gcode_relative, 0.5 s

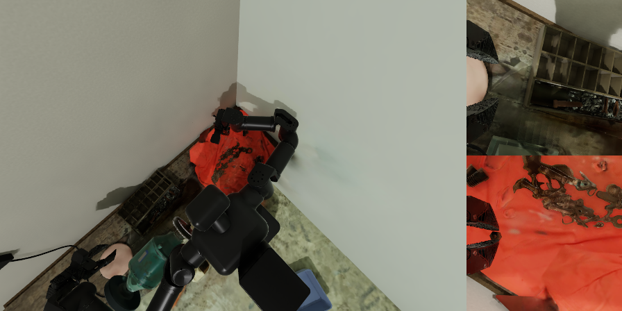R 394 -350 90, 2 -6 -100, 89 46 -1, 14. L 308 532 164, 14 -39 -91, -94 -35 0, 49. Camera 31 -76 1218, 18 -18 -97, -69 -72 1

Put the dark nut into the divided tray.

T1 G91 G1 X-21.3 Y140.3 Z11.7 A4.2 B2.7 C-0.3 S0.0
T2 G91 G1 X0.0 Y0.0 Z0.0 A0.0 B0.0 C0.0 S50.1
